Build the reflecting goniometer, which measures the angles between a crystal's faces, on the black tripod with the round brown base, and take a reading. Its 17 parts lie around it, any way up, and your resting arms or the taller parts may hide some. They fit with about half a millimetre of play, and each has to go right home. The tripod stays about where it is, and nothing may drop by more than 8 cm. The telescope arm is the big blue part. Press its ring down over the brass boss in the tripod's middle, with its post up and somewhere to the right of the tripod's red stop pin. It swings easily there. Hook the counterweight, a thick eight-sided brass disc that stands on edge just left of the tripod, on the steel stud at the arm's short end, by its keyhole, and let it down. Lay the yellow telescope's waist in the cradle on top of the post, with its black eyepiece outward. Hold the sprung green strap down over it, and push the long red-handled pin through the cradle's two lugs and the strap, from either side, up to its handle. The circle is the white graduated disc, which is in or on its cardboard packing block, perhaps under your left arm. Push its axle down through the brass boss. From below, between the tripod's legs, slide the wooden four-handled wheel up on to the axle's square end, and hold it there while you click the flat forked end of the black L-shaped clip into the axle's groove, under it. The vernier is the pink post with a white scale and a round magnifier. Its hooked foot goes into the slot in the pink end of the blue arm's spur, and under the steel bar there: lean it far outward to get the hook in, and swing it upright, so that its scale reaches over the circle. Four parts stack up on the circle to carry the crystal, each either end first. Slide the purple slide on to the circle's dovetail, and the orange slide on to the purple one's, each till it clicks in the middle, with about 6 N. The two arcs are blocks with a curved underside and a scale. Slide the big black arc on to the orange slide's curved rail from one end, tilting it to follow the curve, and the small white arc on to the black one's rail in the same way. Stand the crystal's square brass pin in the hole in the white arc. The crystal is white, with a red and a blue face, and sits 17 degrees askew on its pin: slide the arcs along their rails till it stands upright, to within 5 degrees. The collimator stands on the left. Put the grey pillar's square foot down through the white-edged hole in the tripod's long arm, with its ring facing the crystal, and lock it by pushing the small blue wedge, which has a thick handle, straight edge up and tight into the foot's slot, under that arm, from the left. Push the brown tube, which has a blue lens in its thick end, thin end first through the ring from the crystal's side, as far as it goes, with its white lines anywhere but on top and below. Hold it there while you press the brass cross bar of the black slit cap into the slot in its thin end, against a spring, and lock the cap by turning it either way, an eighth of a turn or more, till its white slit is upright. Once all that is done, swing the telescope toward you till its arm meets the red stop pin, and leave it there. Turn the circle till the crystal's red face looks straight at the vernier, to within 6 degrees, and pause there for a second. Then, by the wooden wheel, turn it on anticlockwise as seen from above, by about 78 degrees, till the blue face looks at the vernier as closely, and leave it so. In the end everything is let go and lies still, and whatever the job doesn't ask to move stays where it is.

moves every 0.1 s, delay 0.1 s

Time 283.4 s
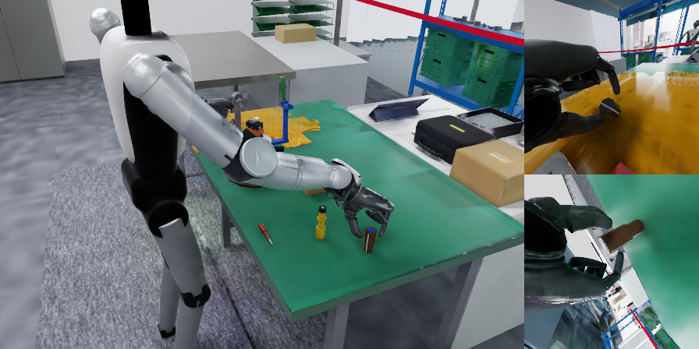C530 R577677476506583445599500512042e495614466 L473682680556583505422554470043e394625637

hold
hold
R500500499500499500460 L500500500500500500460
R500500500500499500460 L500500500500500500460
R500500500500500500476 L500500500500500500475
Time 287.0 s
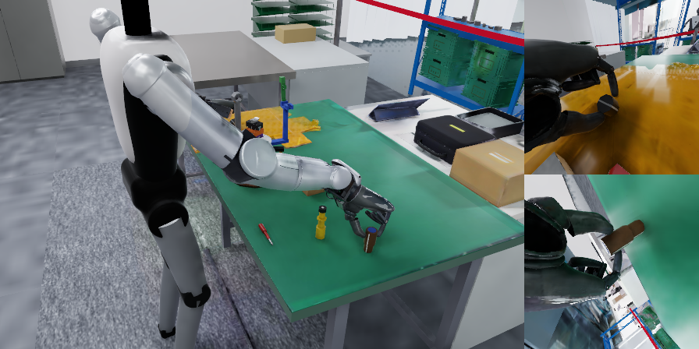C530 R577677476507583445599500512029e495615465 L474683680550586500418547468033e396624639

L500500501500500500464
L500500501500500500475
L500500500500500500475
L500500500500500500475
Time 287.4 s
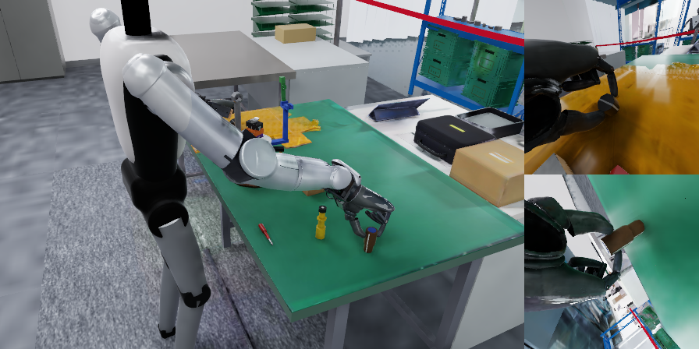C530 R577677476507583445599500512029e495615465 L474683681550587500418547468029e396624639

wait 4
R500487500
R500475500
R497466500503499499490
R491466501506498500490
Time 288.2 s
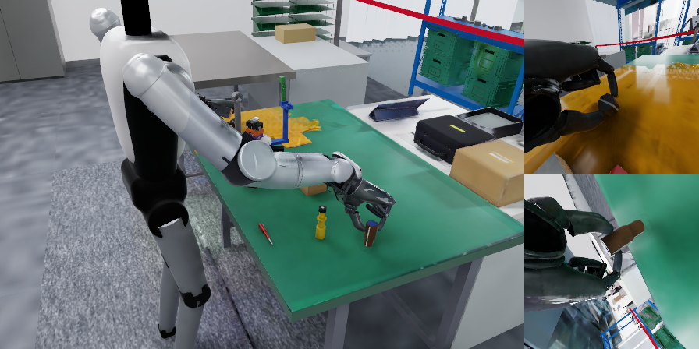C530 R576671477506584446599501513029e494615461 L474683681550587500418547468029e396624639

R492474499505498500490
R488477501508497500490
R481475504512496501490
R481477503511496501490e483510483
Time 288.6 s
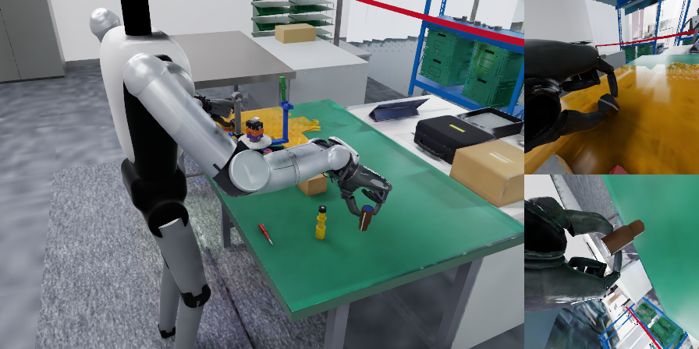C530 R570658479507591459598500517029e489617452 L474683681550587500418547468029e396624639

R480477503511496501490e483510486
R477476507514495501490
R480477504512496500490
R478474503513496501490 L500487500
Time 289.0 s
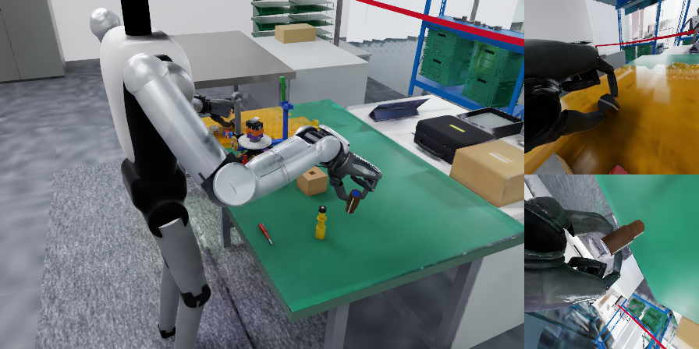C530 R563649481508596474597498523029e484620446 L474683681550587500418547468029e395624639

R472468507516494502490 L500475500
R470464507517493502490 L497468495496499500490
R470465508518494502490 L497468489490498501490
R474469508517495501490 L497475485487499501490e476499505
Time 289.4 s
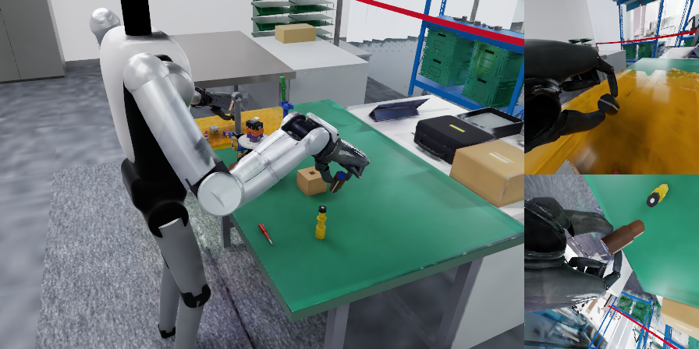C530 R551636484506600498595495530029e478622442 L474674679550587495418545464029e387625640

R476473507515495501490e490502491 L498482486487498501490e484498503
R480478505512496501490e493498488 L498490487489498501490
R482478502510497501490 L499489487488498500490
R479475505512496501490 L499489486486498501490
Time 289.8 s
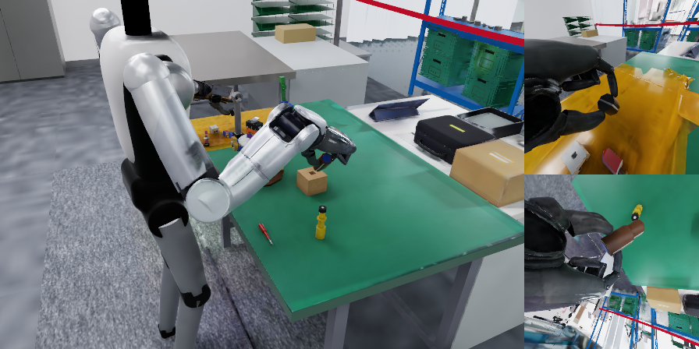C530 R542625487503598519593490536029e474623440 L474667673549585481419536454029e380625640

R481477506512496501490e494502497 L500489487488498501490
R481477507512496501490e494499493 L500489487488498500490
R480476505512496501490 L500489485487498500490
R482478506511496501490 L500490487488498501490
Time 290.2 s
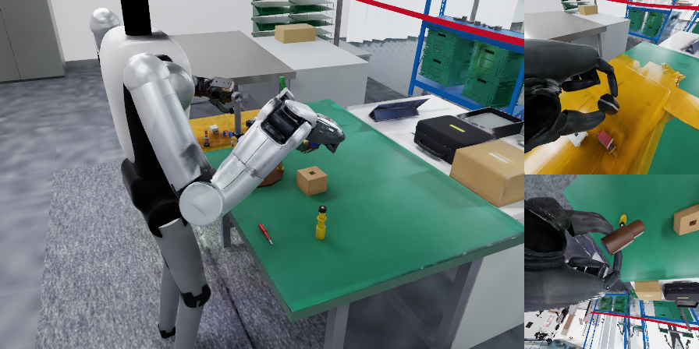C530 R533615490499593537591485540029e472624439 L474662668549581467420526445029e379626639

R481482512510497502490e494497489 L500490488489498501490
R479481517511497503490e493494482 L500489487488498500490
R478484517510496504490 L500489486488498500490
R481489523508497504490 L500490487488498500490
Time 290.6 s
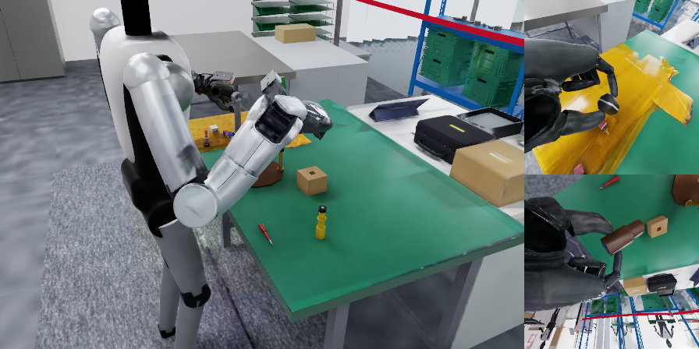C530 R525606496494585552589481541029e470623436 L474658662549574454422514440029e378627637

R483494529506497504490e503477468 L500489487488498500490
R482498531504496505490e509473470 L500490487488497501490
R487500519501497504490 L500493491492498500490
R489501521501498503490 L500493491492499500490
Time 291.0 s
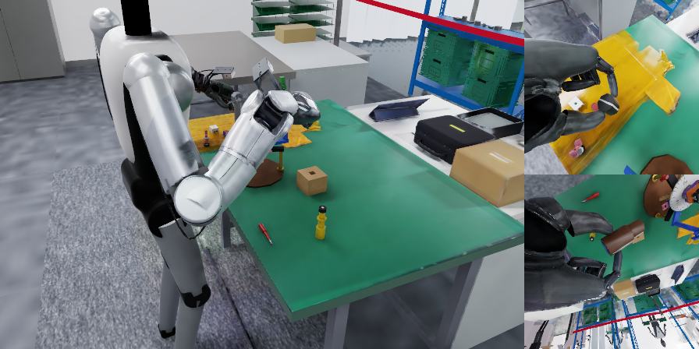C530 R518603508485579560588483543029e472615426 L474654657550566444424503435029e378629634

R489499529503499504490e520474487 L500491489490498501490
R486500534502498505490e528465487 L501489488489498500490
R491501520500498502490 L500493491492499500490
R492500521501498502490 L499494492492499500490
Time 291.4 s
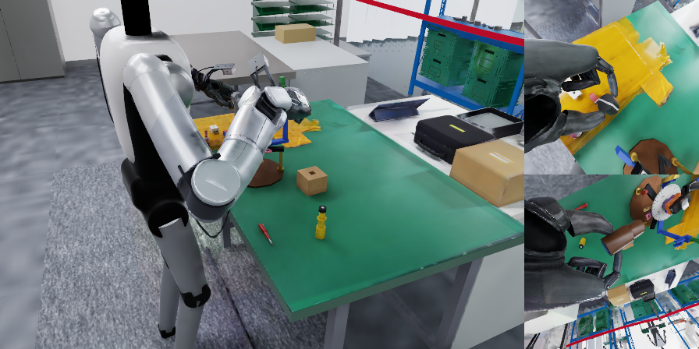C530 R514603518480575563589487544029e479607423 L474651653551559437425494434029e379630631

R489500530503499504490e528476505 L500491489490498500490
R487499534503498505490e534471510 L500490487488498501490
R492498521501498502490 L500493491492499500490
R493497522502498502490 L500493492493498500490e494498503
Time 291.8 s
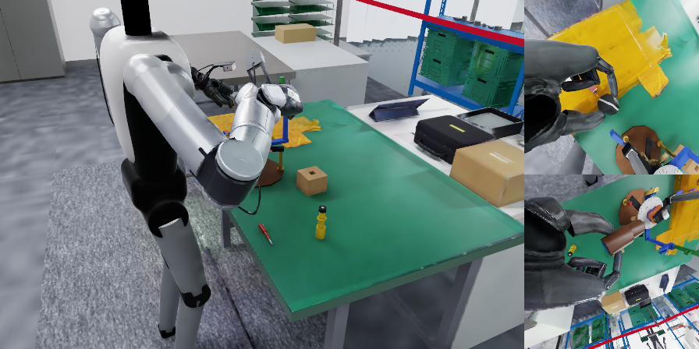C530 R510604530474571565589490545029e489599426 L474648649552550430427483434029e379631630

R490499529503499504490 L499491489490498501490e483490520
R487499535503498504490e529482527 L498492487489499501490
R493498524502498502490 L497497493494500502490
R492498524502498502490 L499495491493499501490e489487520
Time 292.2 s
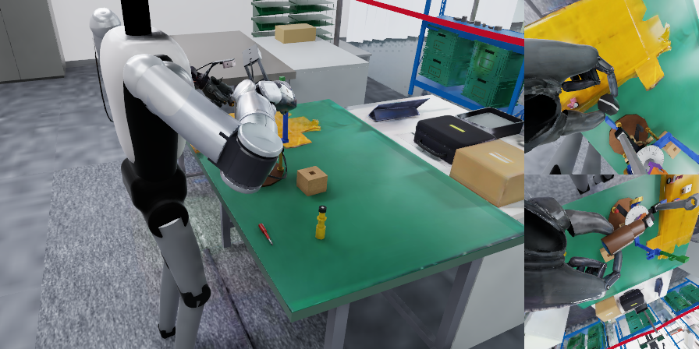C530 R506604541469567568588494546029e498595434 L474644645554539425429474435029e375628635

R490499530503499504490 L499491489490498501490e489486522
R486499535504498505490 L499491488490499501490
R491499524503498503490 L499494492494500501490
R491503524502498503490 L500493491493499501490e496492511
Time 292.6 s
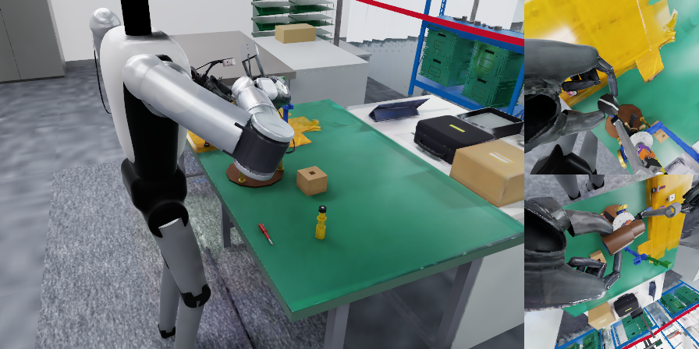C530 R502603552465562570588496548029e503594444 L474641641555530422431464438029e371624641

R491507530502499504490 L500491489490498501490e495490512
R487508535502499504490 L499490488489499501490
R491505524 L499493492493499500490
R492509523501499501490 L500494492493499500490
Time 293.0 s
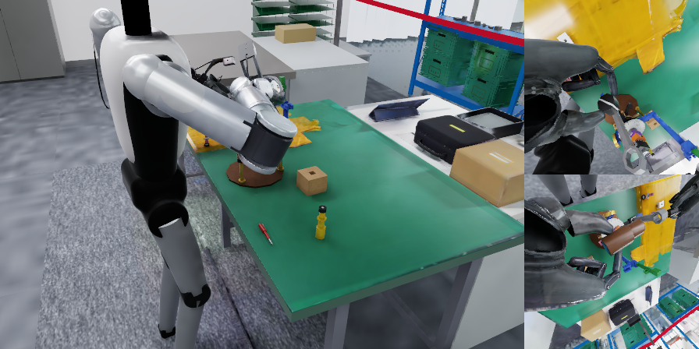C530 R499606563461558571587499549029e505597455 L474638637557519420433455442029e370621644

R494516527501499501490 L500492488490498501490e497493508
R490520531501499502490e485531530 L500490486489498501490e497492509
R493513521e484529520 L499493492494499500490
R493517520500500503490 L500493492493499500490
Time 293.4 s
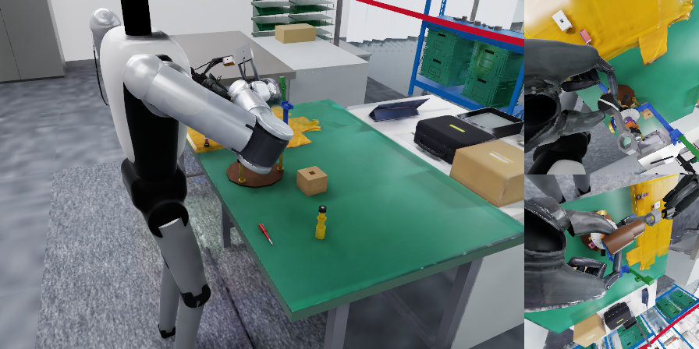C530 R496611573460557572587499550029e503603465 L474635632559509420435446446029e369620646

R495521524 L500491489489498500490e498495505
R492524526e481524524 L500490487488498500490e499493508
R494517519e481523517 L499494491494500501490
R495515516 L500494493495500500490
